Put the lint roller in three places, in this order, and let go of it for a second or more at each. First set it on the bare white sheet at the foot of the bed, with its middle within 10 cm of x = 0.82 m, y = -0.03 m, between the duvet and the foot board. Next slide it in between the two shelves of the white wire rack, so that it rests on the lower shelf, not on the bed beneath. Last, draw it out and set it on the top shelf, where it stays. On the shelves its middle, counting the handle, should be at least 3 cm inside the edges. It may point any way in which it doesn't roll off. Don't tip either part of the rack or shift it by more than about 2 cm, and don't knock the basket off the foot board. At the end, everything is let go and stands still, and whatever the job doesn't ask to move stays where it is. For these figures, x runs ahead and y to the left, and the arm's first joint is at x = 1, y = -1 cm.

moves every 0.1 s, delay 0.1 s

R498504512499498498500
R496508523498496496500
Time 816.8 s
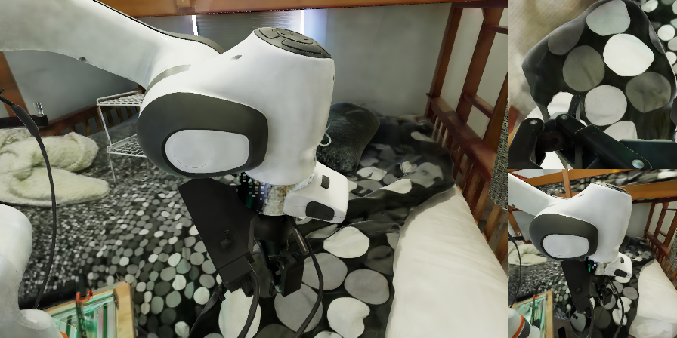C529 R496592337488598517454479586088e394486299

R494512535497494494500
R492515543497493493500
R491516545497493493500
R491516545497493493500
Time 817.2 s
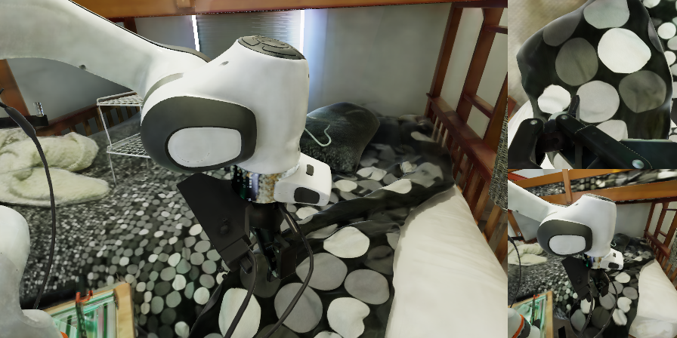C529 R494595346492599514446484583088e394486300

R492516545497494493500
R493516545497494493500
R493516545497494493500
R493516545497493493500
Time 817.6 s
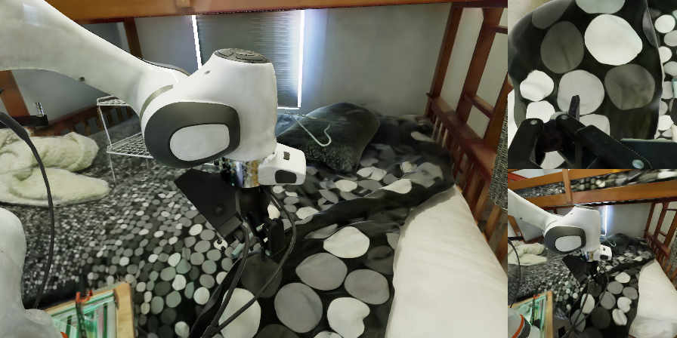C529 R492600359499599510439491579088e396485302

R493516544497493493500
R494517543497493493500
R494517543496493493500
R495517542496493493500
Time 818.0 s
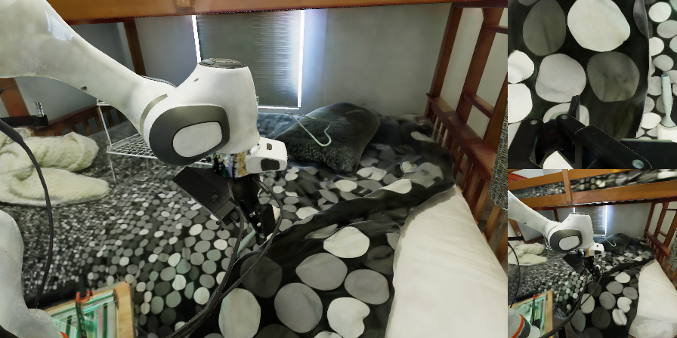C529 R489604373505600508432497573088e400484306

R496517543496493492500
R497516545496493492500
R498515546496493493500
R498515548496493493500
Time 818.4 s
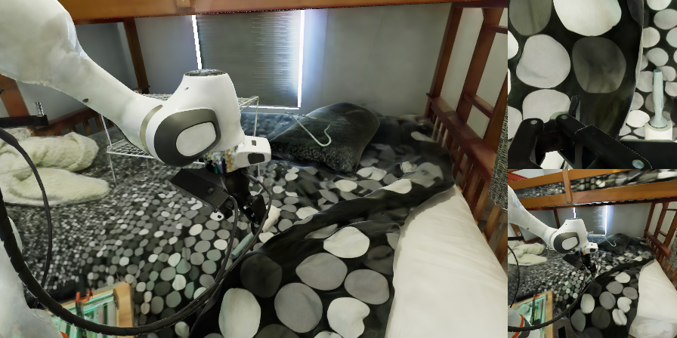C529 R486609385512599505427505568088e405484312

R498515549496493493500
R498515549496493493500
R498516550497493493500
R499516549497493493500
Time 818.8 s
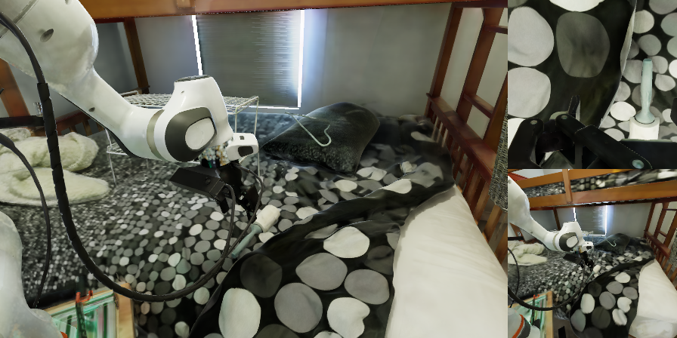C529 R483614397519598503422513561088e411484319

R502512536498495495500
R503511534498496496500
R504509531498497496500
R504508530499497496500
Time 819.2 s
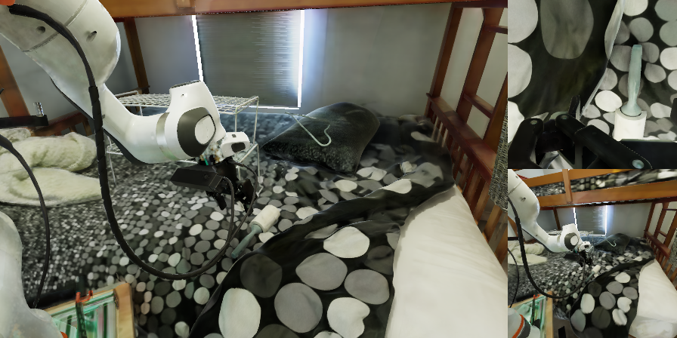C529 R481617408524597501419519555088e418485326

R503506524499498497500
R503505521499498497500
R503504518499498497500
R503503517499498497500
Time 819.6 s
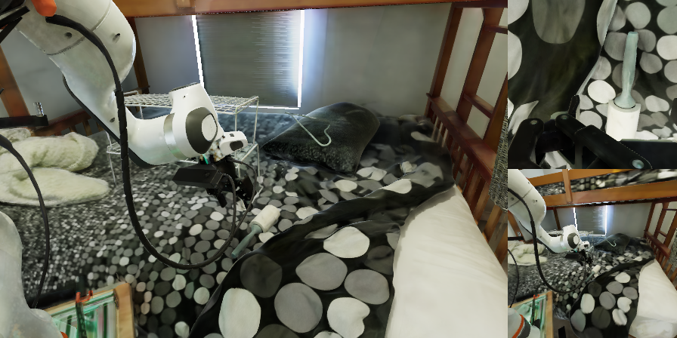C529 R481620414526597502418521552088e422486329

R502503516498499497500
R501503515498499497500
R501502512
R501501511
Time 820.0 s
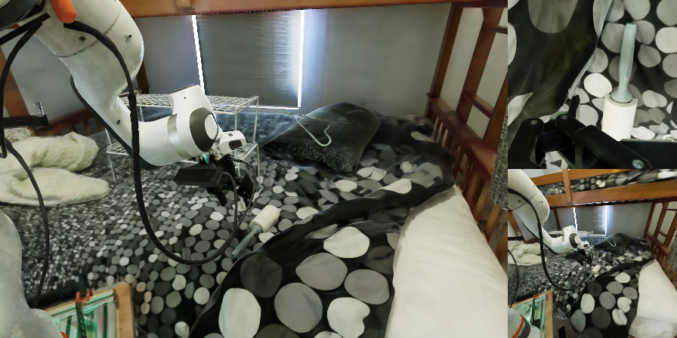C529 R481621418528596502417523550088e425487332

R502501510498499498500
R502500508498500498500
R502500507498500498500
R502499505498500498500
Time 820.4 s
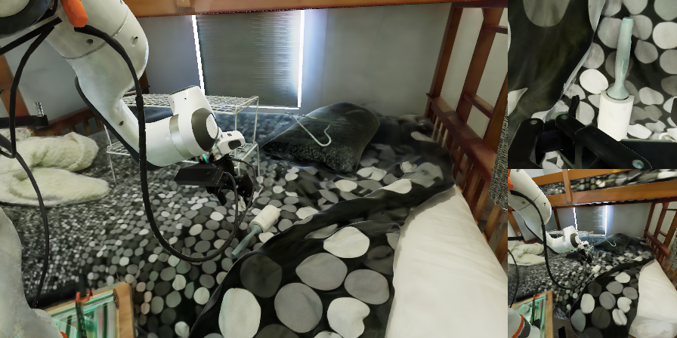C529 R481622420528596503416523549088e426488333

R503498504498500498500
R503498503498501498500
R503498502498501498500
R503498502498501498500
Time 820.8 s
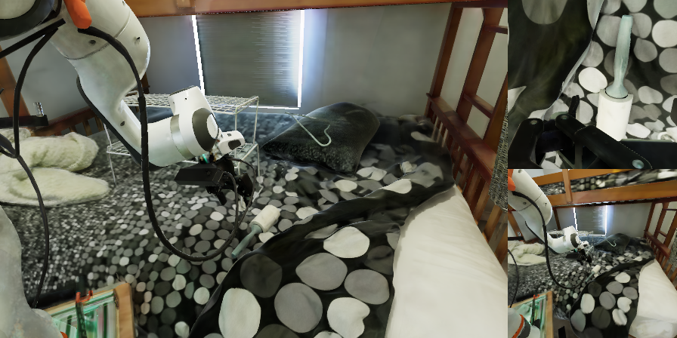C529 R481622421529596503416524549088e427488333

R502498502498501498500
R502498502
R501499502
hold
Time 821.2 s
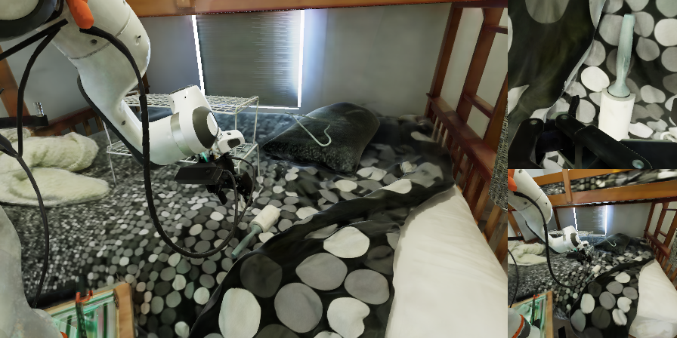C529 R481622421530595501417526549088e427488334

hold
hold
hold
hold
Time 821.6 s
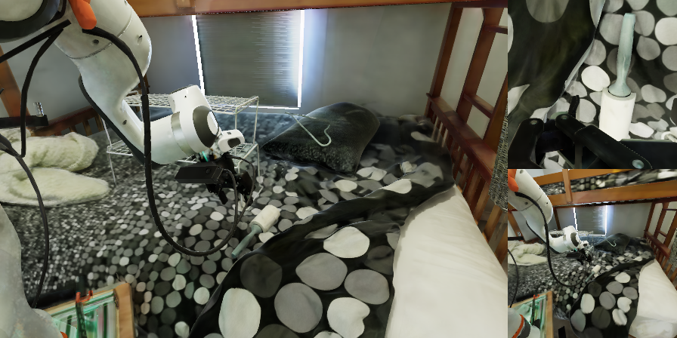C529 R481622421530595501417526549088e427489334

hold
R501513498500500500487
R502526497500500500487
R503539496500501501475
R503549497501501501485
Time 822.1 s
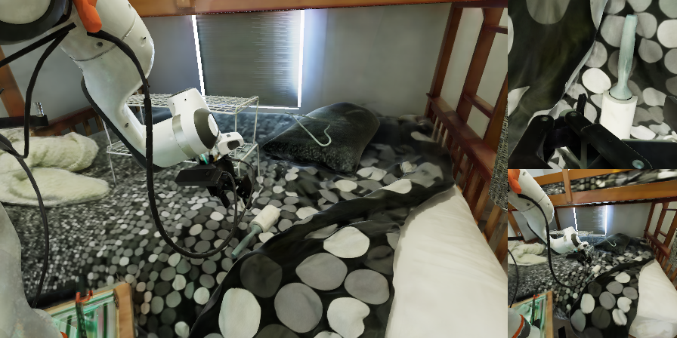C529 R481625420531595499417528549076e429490335

R504553500502501502472
R504554502502501502479
R504553503502501502485
R504552504503500502494
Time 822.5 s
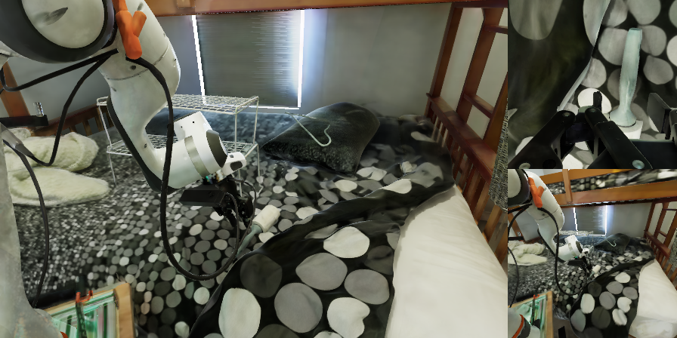C529 R483639418532595498418529550048e437495341

R504548505503500502500
R503543505503500502500
R502533505503499502500
R501524506503499502500
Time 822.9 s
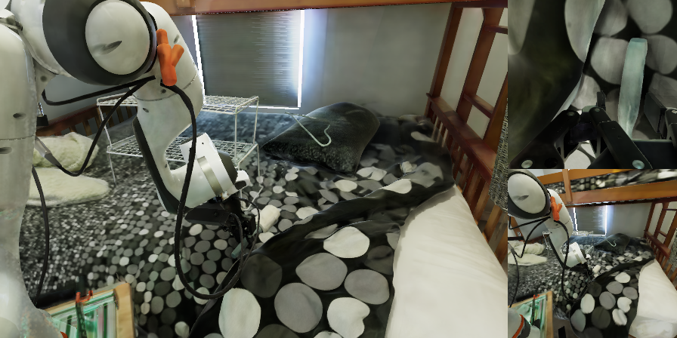C529 R484652417532595497419529550044e445501348

R497516505503499502500
R493512504502499503500
R491510504502499503460
R490507504502499503460
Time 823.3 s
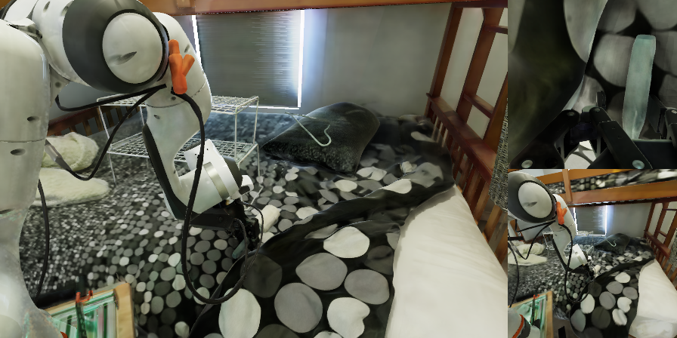C529 R487655417532595498419529551043e447504350

R490506504502499503460
R493504504503499502468
R497502502502500502477
R498502501502500501477
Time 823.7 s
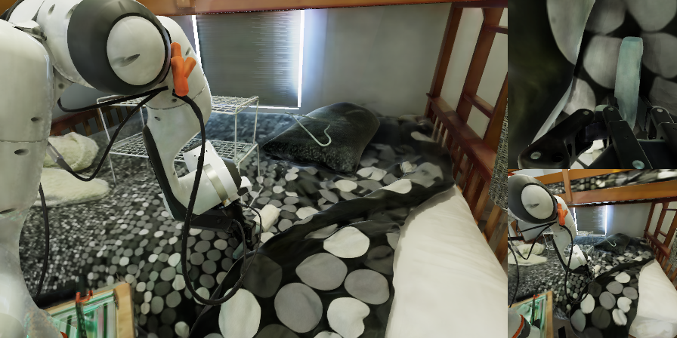C529 R485656418531595499418527550024e447504351

R498501500501500501477
R498501499
R498500499
R498500499
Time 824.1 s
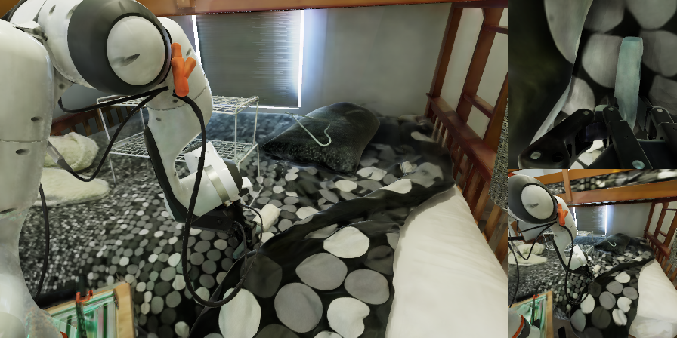C529 R485657419530595500418526551023e447505351

R498500499
R498493499
R498486498
R498476498
R498466498
R498464498
R499466496
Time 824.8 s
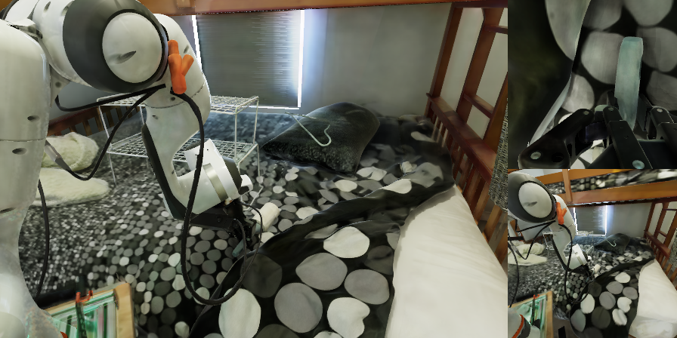C529 R484654420529596501418525551023e446503350

R501474493
R503481490
R504486489
R504487490
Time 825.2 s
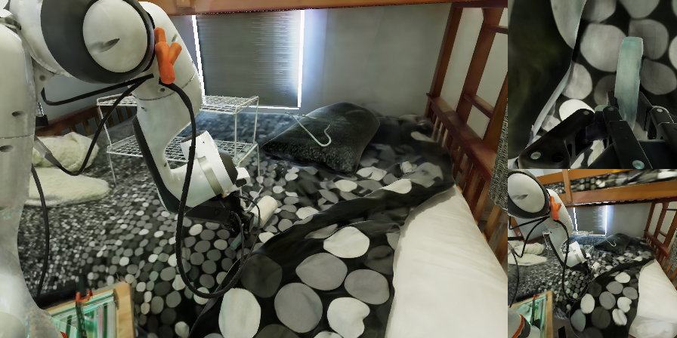C529 R483650421530595502418524551023e443501348

R504487491
R504487492
R505488493
R504491494
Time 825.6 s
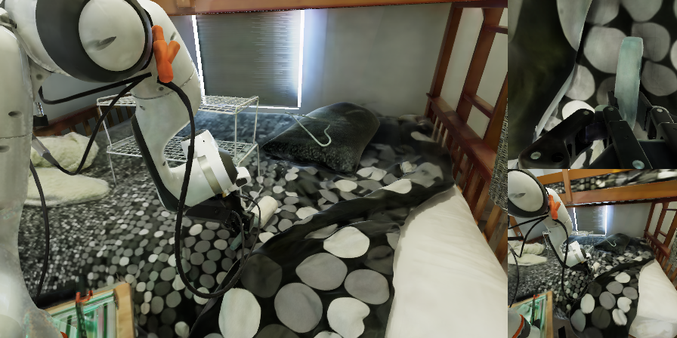C529 R484649420529596501418525551023e443500347

R501495496
R500499498
R499501500
R500502501
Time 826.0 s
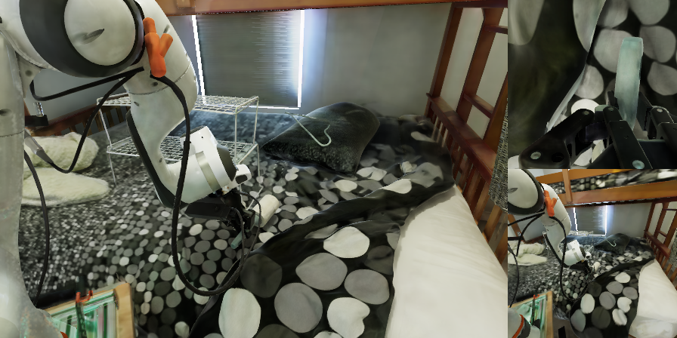C529 R484646418530595500418526551023e442498345

R500502502
R501502502
R501502502
R501502502
R501502502
R501502502
R501502502
R501502502
R501502502
R501502502
R501502502
R501502502
R500501502
hold
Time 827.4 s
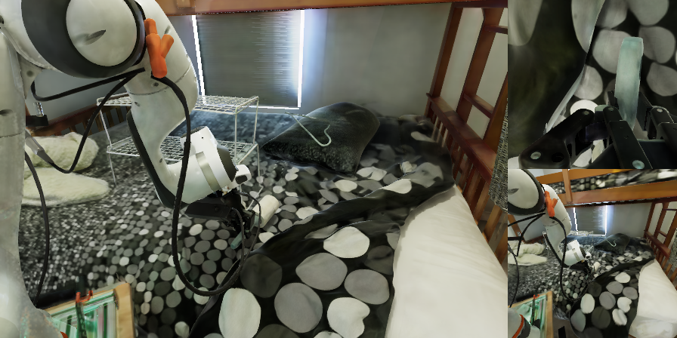C529 R484647418530595500418526551023e442499345

hold
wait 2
R500485500
R500471500
R503452498
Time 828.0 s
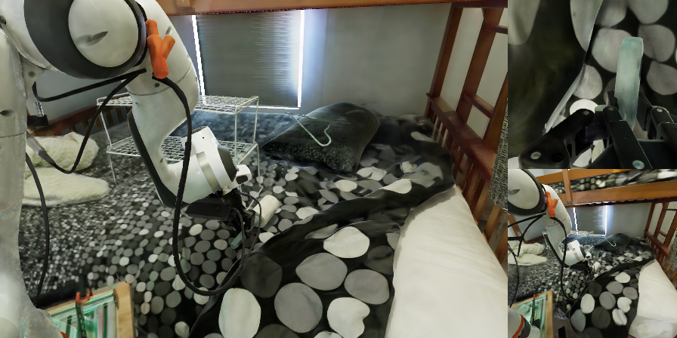C529 R484646419529596500418525551023e442498345

R507437494
R517438486
R525447477
R533464470499501499490
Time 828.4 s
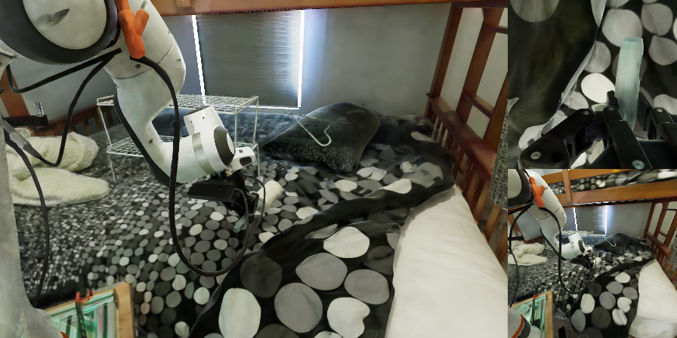C529 R488633421529596501418524551023e437494340

R537477467499502500490
R539487467500503500490
R540492469
R541494473501502500490
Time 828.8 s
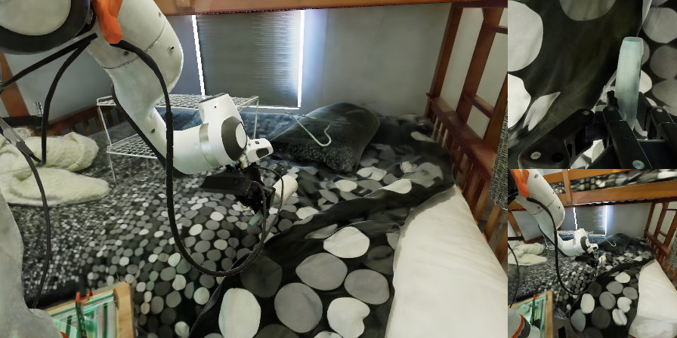C529 R499626414529596500419524553023e435491335

R543494478
R544495481502502500490
R546497483
R546500484503502501490
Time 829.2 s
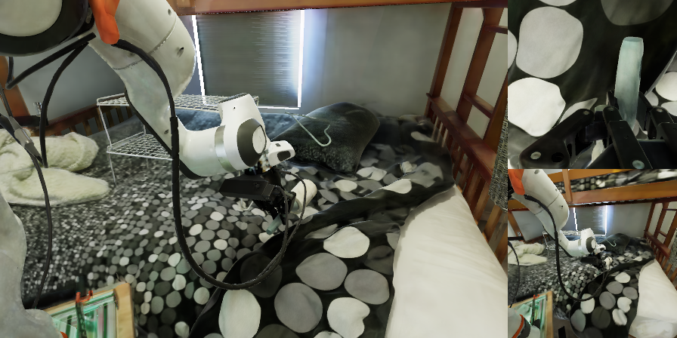C529 R512624406529596499420525555023e437491333

R547502485503501501490
R548503485503501501490
R548503485503501501490
R548503486503502501490
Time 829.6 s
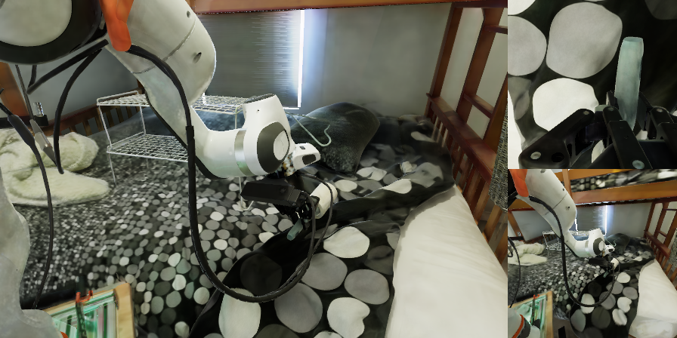C529 R525624400528596499422523557023e442493332

R549502486503502501490
R549502486
R549502485502501500490
R549502485502502500490
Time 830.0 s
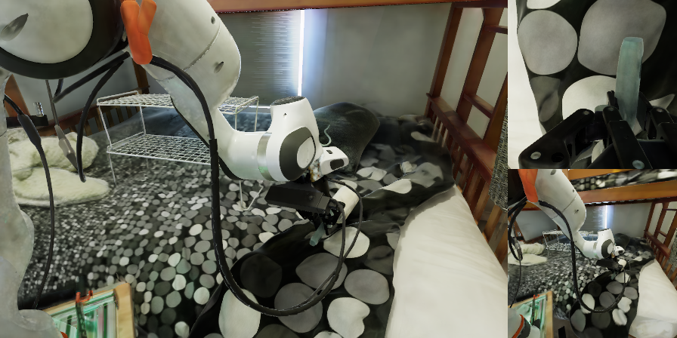C529 R538624395527596500423521560023e448496331

R549502484
R549502484501502501490
R550503483
R550503482501502501490
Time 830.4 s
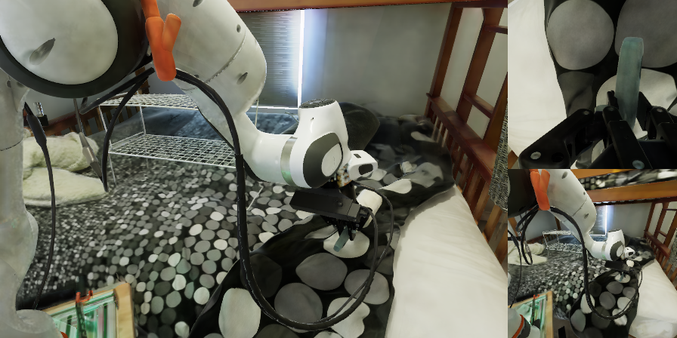C529 R551625389527596501424520562023e454499330

R550503482
R549502482501502501490
R549502482501503502490
R550502482501503502490
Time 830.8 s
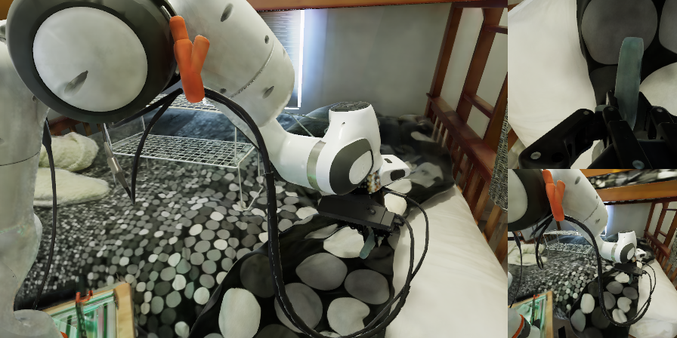C529 R564625384526596502425519564023e461504329

R550502482
R551503482501502501490
R551504482501502501490
R551508482501503502490
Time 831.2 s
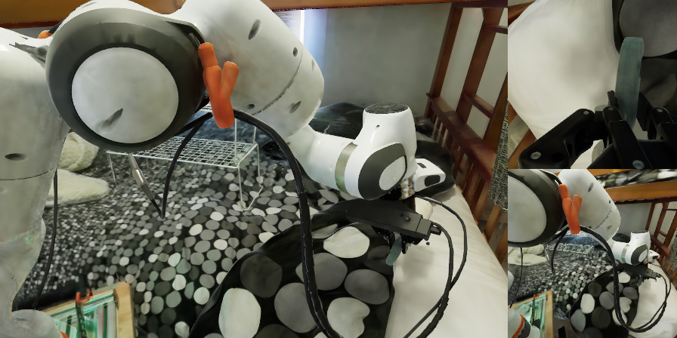C529 R577625378526597502427518566023e467510328

R551511483501503502490
R549518484501503502490
R548523485
R541533487
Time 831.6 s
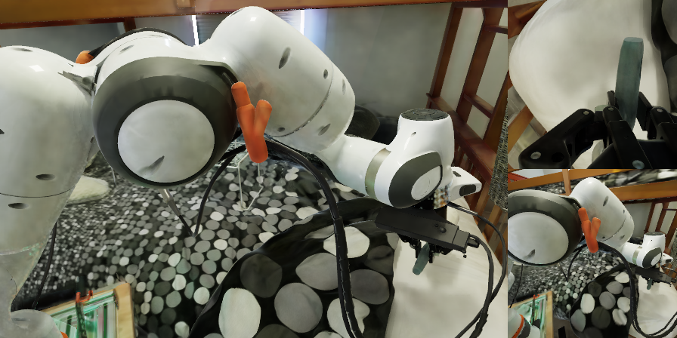C529 R590628373524597502428516568023e474518327

R535539489
R526546493
R518547496
R514534499
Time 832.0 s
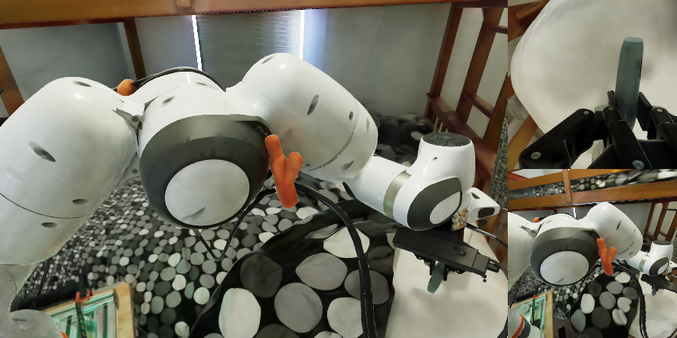C529 R597639369522597502429515569023e481529327

R513529500
R512523500
R511521500500500497490
R511518500500500497490
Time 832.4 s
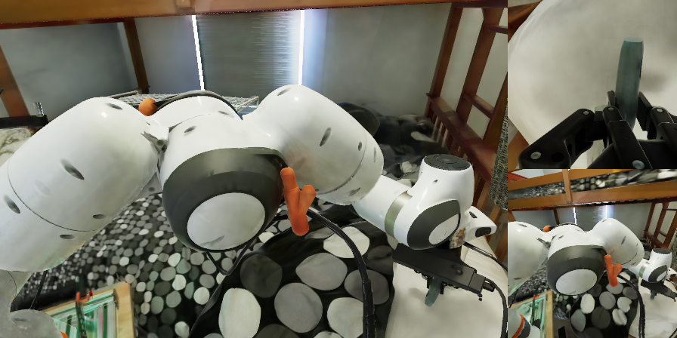C529 R598649369521598503429513569023e484536328

R510516500500500497490
R510514500499500497490
R510512499499500497490
R510510499499500497490
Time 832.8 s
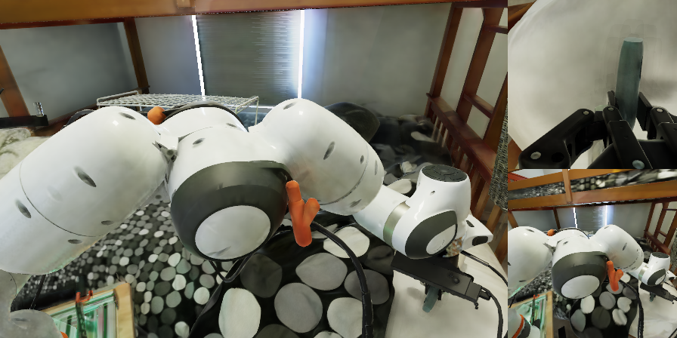C529 R598654369521598503429513569023e485539328

R510510499500500497490
R509507499500500497490
R509507499500500497490
R509506499499500497490
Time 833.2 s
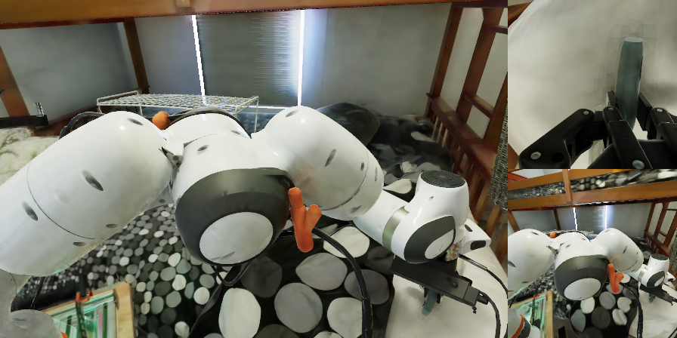C529 R598657370521598503429513569023e486541329

R509504499499500497490
R509503499499500497490
R508501499499500497490
R508501499499500497490
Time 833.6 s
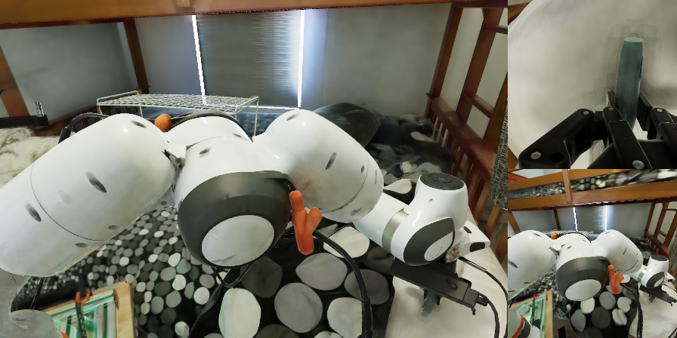C529 R598658370521598503429513569023e486542329

R508501498500500497490
R508501498500500497490
R506501499500500497534
R504501499499500498534
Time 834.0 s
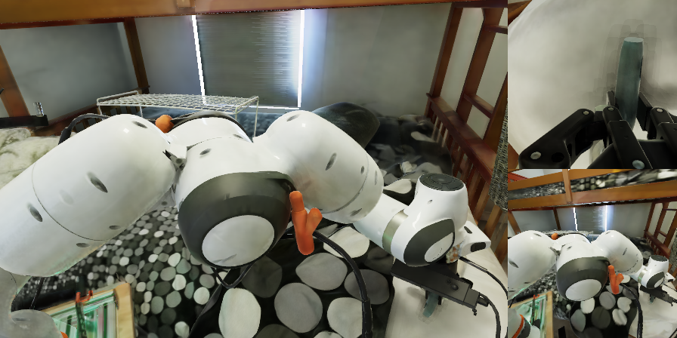C529 R599658369523597503429515569023e486543329

R502500500499500499534
R500500500500500500526
R499501500500500500517
R499501499500501501508
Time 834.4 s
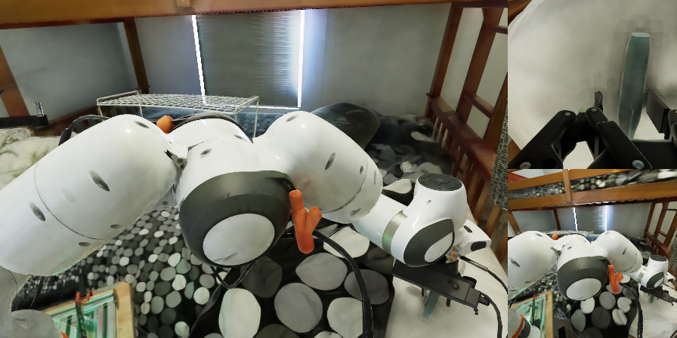C529 R601658370524597503429516568053e486543330

R499501499
hold
hold
hold
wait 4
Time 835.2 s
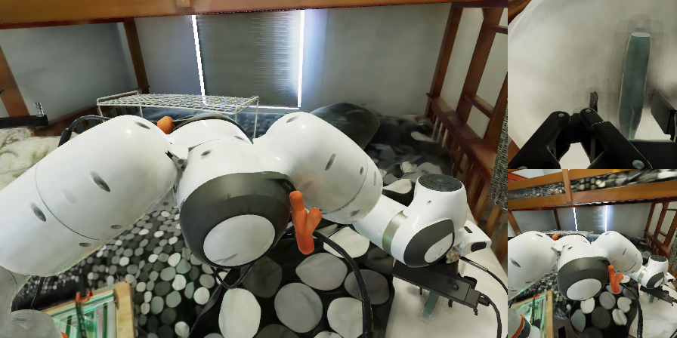C529 R601658370524597502429516569057e486543330

hold
hold
hold
hold
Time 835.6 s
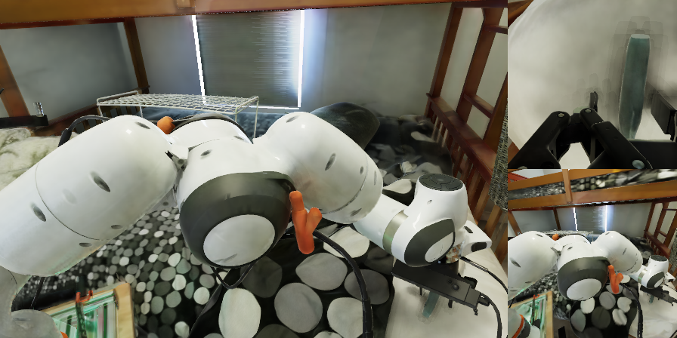C529 R600658369524597502429516569057e486543329

R497501498505498495500
R494502496509497491500
R490503494514496487500
R483502492516495486500
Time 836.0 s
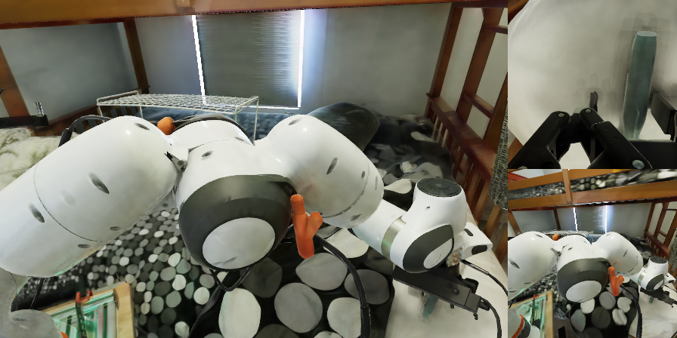C529 R602659369529596506430516570057e486543328

R480497492514495487500
R478492494512494489500
R479488498507495493500
R481487501504495496500
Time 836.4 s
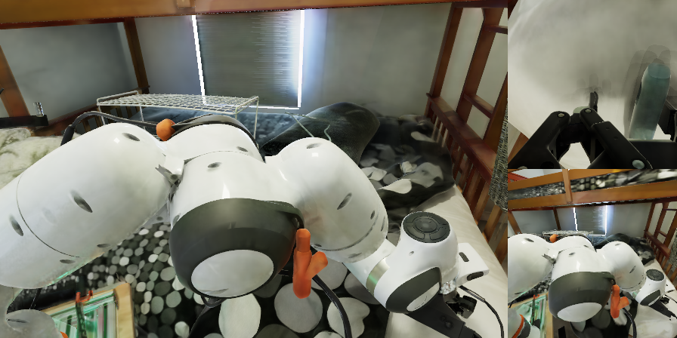C529 R601662366540589520431515571057e487542320

R484487503501496497460
R486487504500496498460
R488489504500496498460
R489490503500496498460
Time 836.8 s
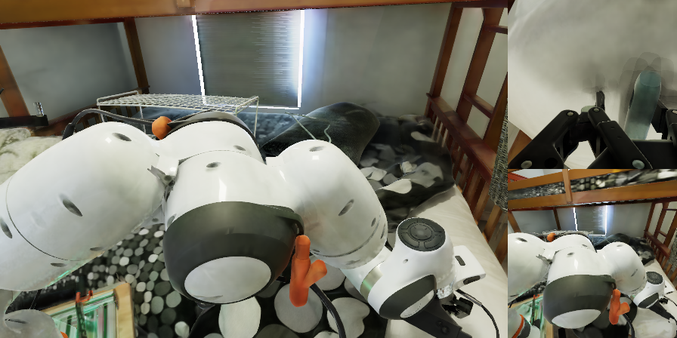C529 R600661366542588522431515571041e487540318

R488493501500497499464
R488498499500498500474
R490502498500499501479
R494503499500499501479
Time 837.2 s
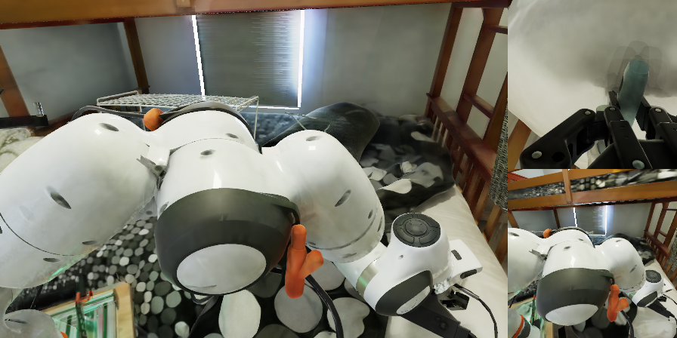C529 R598658367543587523429516569021e486537318

R498502500500500500479
R501502501
R502502501
R502502501
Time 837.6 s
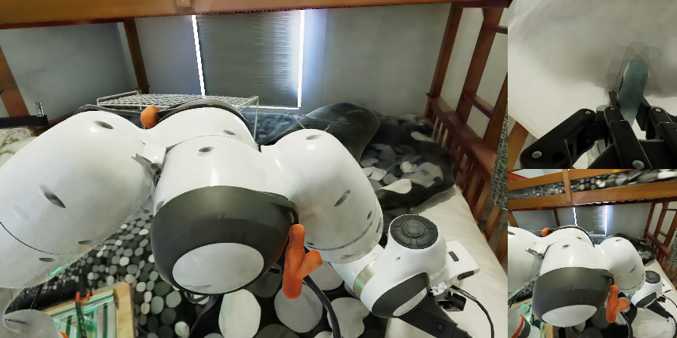C529 R596658367542587524429516569021e486536317

R502502501
R502495501
R502488501
R502478501
R502469501
R500471500
R497476499
